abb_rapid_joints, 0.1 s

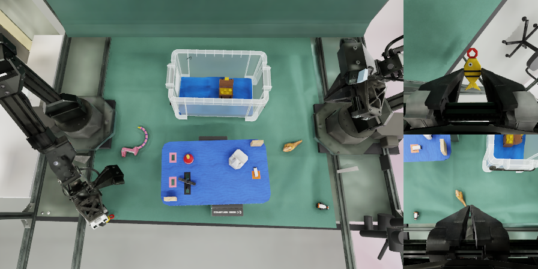R joints 16 -46 25 -6 86 14, -28 -272 311, 0 43 -91, 100 1 0, 0. L joints -68 -3 54 -21 7 -90, -323 347 50, -51 -17 -85, -61 -62 49, 25. Camera -302 24 873, 30 2 -95, 2 -100 -1
T_ROB_R: MoveAbsJ [15.9,-45.5,24.6,-6.0,85.7,13.6], vmax, fine, tool0;
T_ROB_R: g_MoveTo 0.0;
T_ROB_L: MoveAbsJ [-68.2,-2.7,53.8,-20.5,7.2,-89.7], vmax, fine, tool0;
T_ROB_L: g_MoveTo 25.0;

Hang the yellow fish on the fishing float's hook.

T_ROB_L: MoveAbsJ [-68.4,0.1,55.7,-23.2,-6.1,-80.5], vmax, fine, tool0;
T_ROB_L: g_MoveTo 0.0;
